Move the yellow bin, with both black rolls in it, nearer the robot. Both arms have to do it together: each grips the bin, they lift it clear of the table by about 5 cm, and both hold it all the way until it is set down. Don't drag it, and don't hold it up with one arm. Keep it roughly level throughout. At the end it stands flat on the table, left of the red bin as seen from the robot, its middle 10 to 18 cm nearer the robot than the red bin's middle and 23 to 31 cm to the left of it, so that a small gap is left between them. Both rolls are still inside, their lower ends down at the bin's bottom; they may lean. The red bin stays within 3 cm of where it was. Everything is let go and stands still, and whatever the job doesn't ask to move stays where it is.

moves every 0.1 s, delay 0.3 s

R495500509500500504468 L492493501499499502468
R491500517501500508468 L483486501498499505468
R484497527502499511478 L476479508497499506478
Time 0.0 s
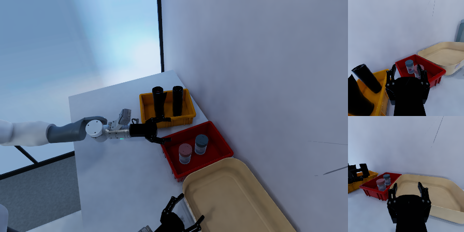C550 R512650291575493566566497425072e396661201 L497651358600496502502524403073e348654356

R483497530501499512495 L473479514496498507494
R483494531502498512500 L474479516497498506500
R484494531502499512500 L476482520497498506500
R484495531502499512500 L478485525497498507500
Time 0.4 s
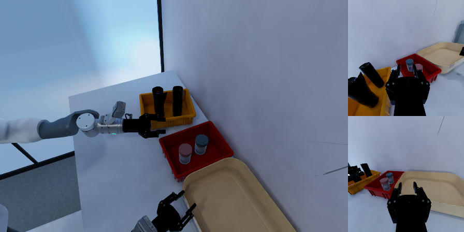C550 R509651297575503566565505425041e395662205 L490646360600504503502520402041e343653358

R483495531502499512500 L479486527497498507500
R484496530502499512500 L481488530497498507500
R483495532502499512500e509500519 L483491533497498507500
R484496531502499511500e512499517 L485491534498498506500
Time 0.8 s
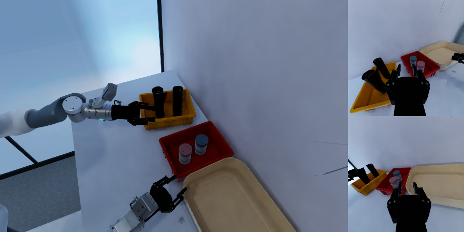C550 R503651308573516566564518425041e395664214 L481639368599514505503514401040e337650362

R484496531501498510500 L488493536498498507500
R484498531501498512500 L490495538497497507500
R484498531502499513500 L491495538497497506500
R485498532502499512500e509495525 L493498538497498507500
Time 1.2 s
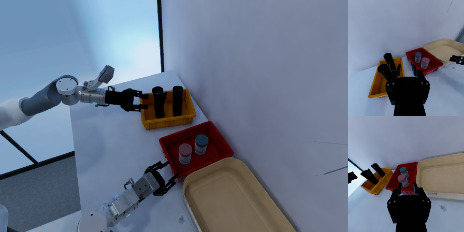C550 R497651319569527567560530426041e397664223 L474636380597525506503509401040e334646367

R485500532502499513500e513494522 L494500540497497507500
R486500530500499511500 L495499540497497506500
R485500531501499512500 L498502538497498507500
R484501533501499513500e524492512 L501504539497497507500
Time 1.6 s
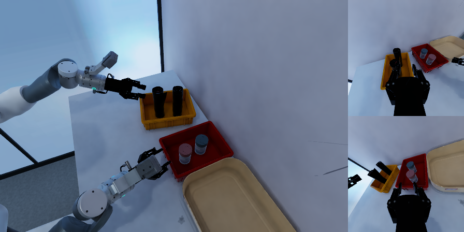C550 R491652331563538568553543427041e398662235 L471636394593535507505505400040e335641373

R487501530500499511500e529491508 L502505537497497507500
R488501529500498510500 L505509535497498507500
R488504529500499511500 L508511535497498507500
R488503530501499511500e529487509 L509512534496498507500
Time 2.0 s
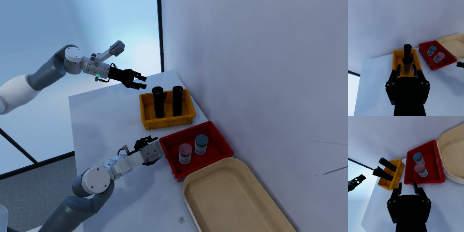C550 R485653343554549569544553428041e404659242 L470639409589545508508500400040e339635379

R489504530500499511500e531485508 L512514530496498507500
R491507528499499511500 L516517527497497507500
R490506528500499511500 L518518523496498506500
R490507528501500511500e526481509 L521519516496498506500
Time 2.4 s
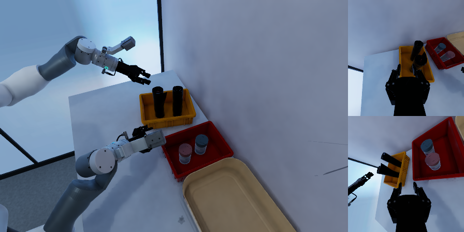C550 R479655355544556570535562429041e414655246 L473645422583555507511496401040e347629384

R493508525500500510500e526480507 L521518512497498506500
R497509519499499507500 L520515505497499505500
R498507516499499506500 L516511505498499504500
R496504512500500504500e515487502 L511506503
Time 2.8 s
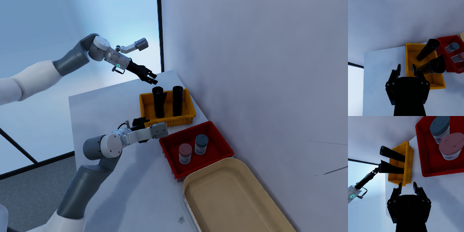C550 R474658366532562571523568430041e423648250 L479654430577563507515492401040e359625386

R498503509500500502500 L510505501498500501500
R500506507499500502500 L508507500498499502500
R499506507499500503500 L508506499
R498503507500499503500e514488499 L507505499499500502500
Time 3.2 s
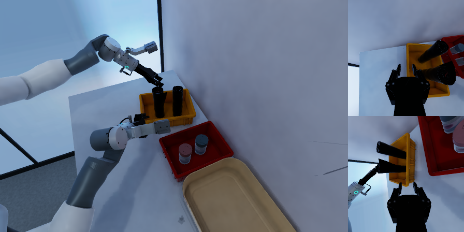C550 R473660372527564572518570431041e429643253 L485659432574567505516490402040e368622385

R499503506500499503500e516487497 L506506500
R503504503 L506504500500500501500
R501504505500500501500 L506505500499499502500
R498504505 L505503500
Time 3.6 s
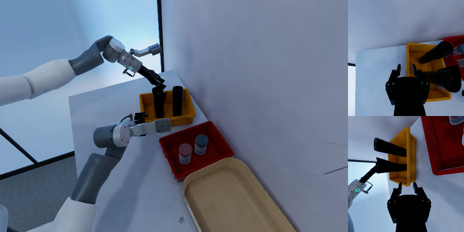C550 R472662375523566572514571431041e432640253 L487661432572569505517489402040e373620384

R498502503e510491498 L503500499
Re510492497
R504500498
R502501499
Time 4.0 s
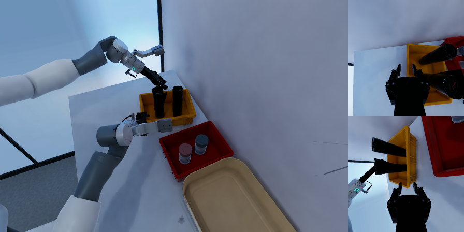C550 R472663377521566572513571431041e434638254 L489663432571570505518488402040e376619383

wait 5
R501508505500500501500 L505509498
R502515509 L510516496
R501516510 L511518495
R500508507499501500500e507489504 L507509497500501500500
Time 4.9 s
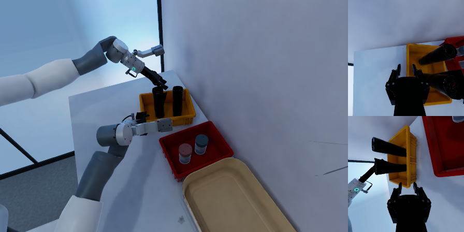C550 R473664377522566572513571431041e436636253 L489663432571570505518488402040e376619383

R500506506e509487503 L505507499
R503506505 L505507500
R502508504 L505509498
R500506506 L504507498
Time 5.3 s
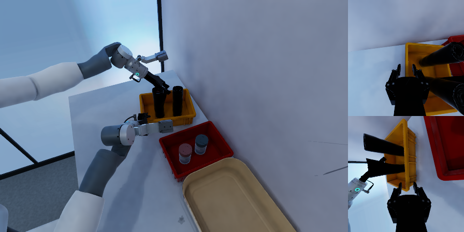C550 R473668380521566572512571431041e436634255 L493669430571571504517488402040e380619381

R500504506e504491504 L504506498
R500504505e506490503 L504506499
R501504504 L504506499
R502505502 L503504499
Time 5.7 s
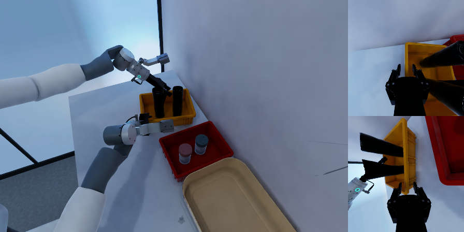C550 R473671382522567571512571430041e438631257 L494672430571571504517488402040e382618380

R500502502500500501460 L502502500500501500460
R499500502500500501460 L501500500501501500460
R499499501500500500473 L501499501501500500473
R500501500499500500486 L501499500500500499489
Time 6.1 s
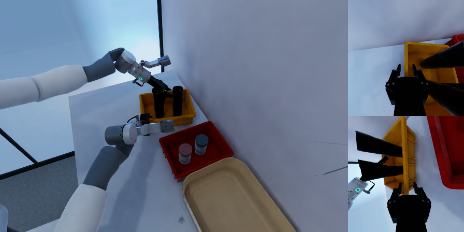C550 R474673383522567571512570430034e439629258 L495674429571571504517488402034e384618379

R500501500500500500486 L500499499499500499489
R500501499500501500486 L501498499500500499489
L501499499
hold
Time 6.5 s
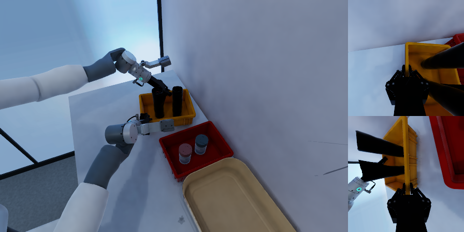C550 R474673384521567571512571430015e440627258 L495675430570571504517489402012e385618379

hold
hold
R501494499 L500493500
R500488500 L500486500
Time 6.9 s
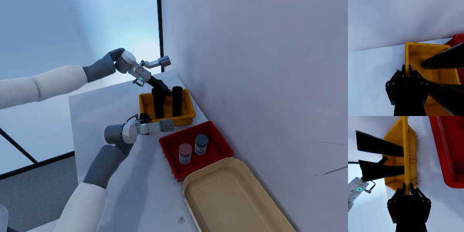C550 R473673384522567571512571430015e440627258 L495674429571571504517489402012e384618379

R499474501 L498472501
R497463501 L497462502
R497466503 L497466503
R497475503 L497475503
R498486502e505492500 L498487502
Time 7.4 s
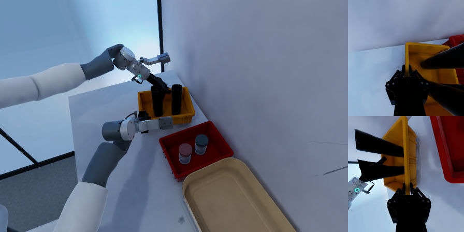C550 R472667383522568570512570429015e441626258 L494669429570571504517489402012e382618380

R500492501e504494499 L500494502
R501496501 L500498501
R501496501 L500498502
R501496501 L500499502
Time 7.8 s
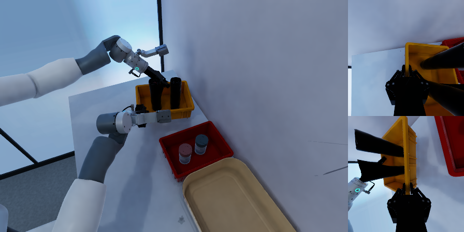C550 R471660384522567571511570430015e442623258 L493661429571571504517489402012e380617382

R500497501 L499499502
R500497501
R500497501
hold
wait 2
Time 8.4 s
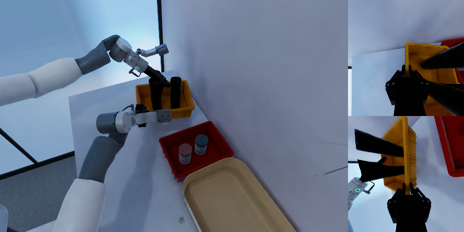C550 R471660384522567571511570430015e443623258 L493660429571570504516489402012e379617382

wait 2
R495499499 L495501499
R491499497 L491501498
R483501494 L482502494
R476503492 L476502492
R469504490 L470503490
R467504488 L467503488
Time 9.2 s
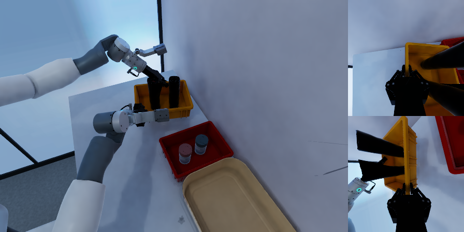C550 R469658383522567571511571430015e443624257 L491660429571570504517489402012e376619383

R465505488 L465504488
R465506488 L465505488
R468513489 L468512489
R473519490e500507492 L473518490e468505500
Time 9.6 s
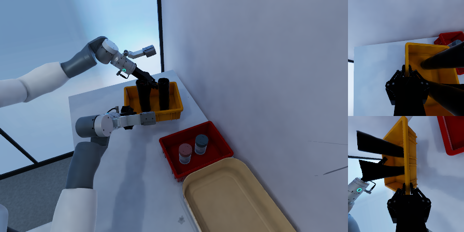C550 R457658379523567571511571430015e443628253 L479660425571570504517489402012e363625384

R483516493e503501494 L484516493e479500502
R493517496 L493516497
R498518498 L499516499
R498520498 L498519498
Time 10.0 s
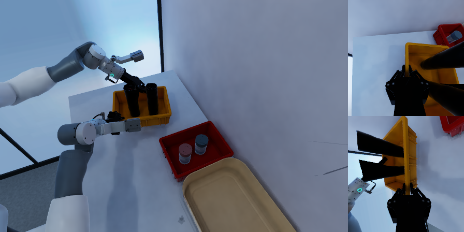C550 R446662376522567571511571430015e442631251 L468664421571570504517489402012e350629384

R498518498 L499516498
R499515498 L499513499
R499510498 L500508499
R500509499 L500507499
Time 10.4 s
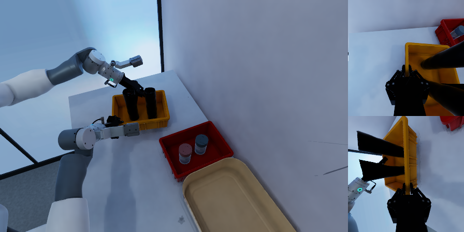C550 R445667375522566571512571430015e441632250 L467669421571570504517489402012e348630384

R500511499 L501507499e499497502
R500512498e502499499 L501509498e499497502
R499512499e502498499 L500509499
R501509499 L501506499
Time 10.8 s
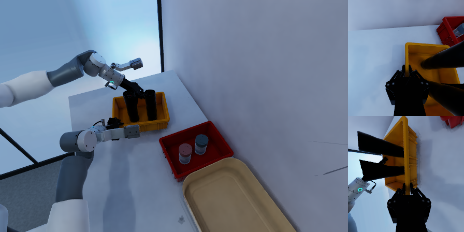C550 R445670375522566571512571430015e441633249 L467672421571570504517489402012e347630384

R500507498 L501504499
R500506498 L501503498
R500506498 L500503498
R500506498 L500503498
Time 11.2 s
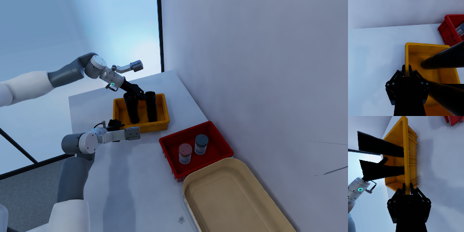C550 R445672375522566572512571431015e441633249 L467674421571570505517489402012e347630384

R499506498 L500503498
R499506498 L500503498
R499505498 L500503498
R499504498 L500502498
R499504498499500500526 L500502498499500501529
R499504498499500500526 L500502498499500501529
R499503499499500500521 L501500499500500500524
R499498501500499500505 L502497500500500499506
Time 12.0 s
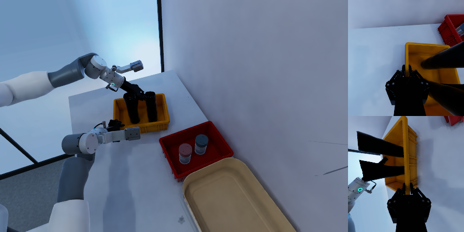C550 R445673375522566572512571431017e441633249 L467675421571570505517489402014e347630384

R499498501 L501497500
R499497501
R500497501
R499490497 L496489501
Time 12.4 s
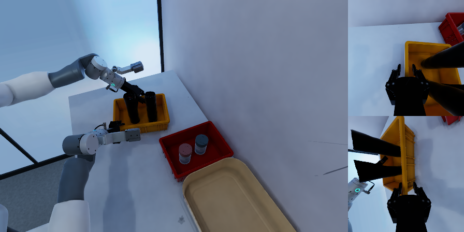C550 R445675375522568570512570429040e441633249 L467676421570571504517489402040e347630384

R499482492 L491479502
R499473484 L483468505
R498468479 L477464506
R498471480 L478469507
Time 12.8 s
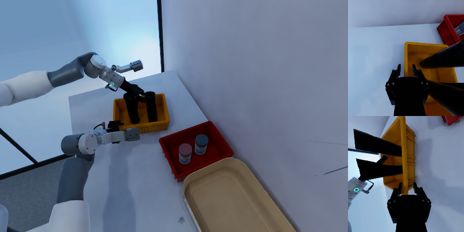C550 R444673374522568570512570429040e442632248 L466673421571570504517488402040e346629384

R498477484 L480476505
R500487491 L488489502e487487506
R501494497 L495497502e493490504
R501498500 L498503501
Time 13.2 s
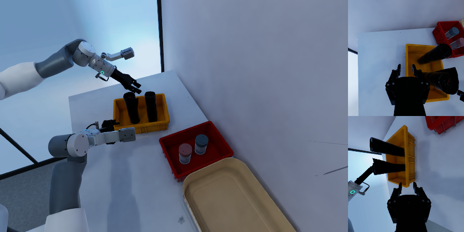C550 R443663366522568570512570429040e446630243 L458660422571570504517488402040e340625387

R501498500
R501498500
R501498500
hold
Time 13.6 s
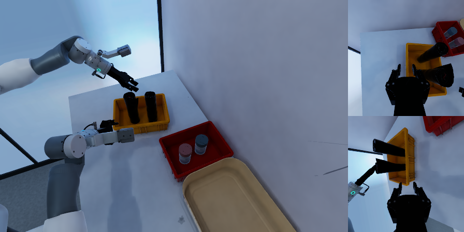C550 R443661364522567571512570430040e447630241 L456658423571570504517488402040e337622388

hold
hold
hold
hold
hold
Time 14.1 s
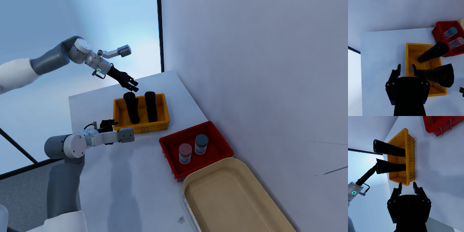C550 R443660364522567571512570430040e447630241 L456658423571571504517489402040e337622388

hold
hold
hold
hold
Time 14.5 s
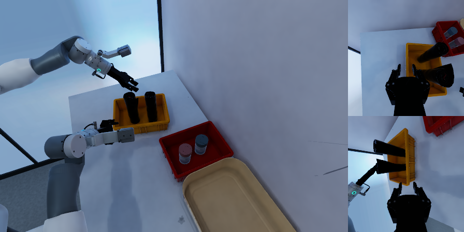C550 R443660364522567571512570430040e447630241 L456658423571571504517489402040e337622388

hold
hold
hold
hold
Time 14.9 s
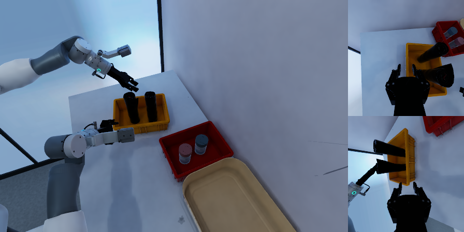C550 R443660364522567571512570430040e447630241 L456658423571571504517489402040e337622388

done
